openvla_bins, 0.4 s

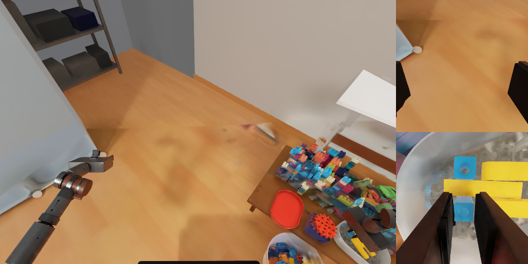R 663 429 800, 27 58 77, 28 72 -63, 15. L -457 127 910, -1 -12 99, 100 -1 1, 72. Base. Camera 1254, 0 -66 -75

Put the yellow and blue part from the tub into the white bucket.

126 126 125 127 128 129 0 128 128 128 128 128 128 255 128 128 128
